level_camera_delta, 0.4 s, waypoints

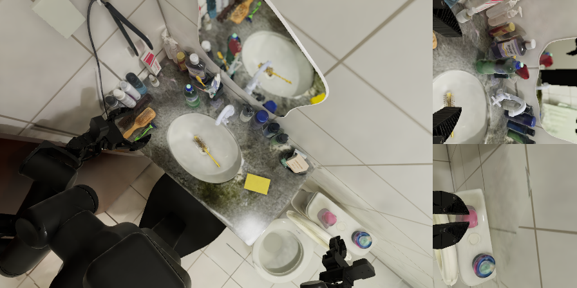R 487 979 -295, 48 77 42, 65 1 -76, 11. L -271 844 165, 66 59 47, 58 -1 -81, 105. Camera 1070, -1 100 10, 100 1 0

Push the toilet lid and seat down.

R540549487495511504489
